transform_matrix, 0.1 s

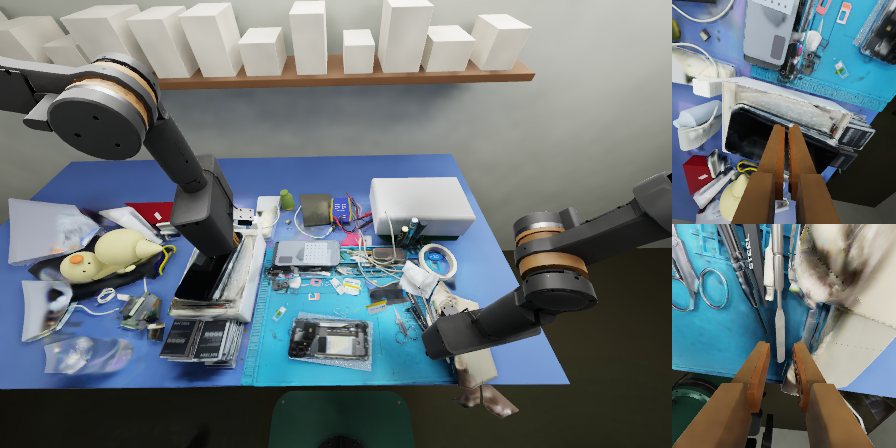R 313 -213 37, 0 0 -100, 19 -98 0, 15. L 474 207 168, 0 0 -100, -97 -26 -1, 2. Base. Camera 231 -2 538, 60 2 -80, 0 -100 -2
right matrix: 0.982 0.190 0.002 0.313 0.190 -0.982 0.003 -0.213 0.003 -0.003 -1.000 0.037; gripper: 0.015
left matrix: 0.260 -0.966 0.005 0.474 -0.966 -0.260 0.005 0.207 -0.003 -0.006 -1.000 0.168; gripper: 0.002
base: 0.000 0.000 0.000

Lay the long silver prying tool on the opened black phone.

right matrix: 0.980 0.197 0.003 0.313 0.197 -0.980 0.004 -0.212 0.004 -0.003 -1.000 0.034
left matrix: 0.259 -0.966 0.004 0.474 -0.966 -0.259 0.003 0.207 -0.002 -0.005 -1.000 0.168
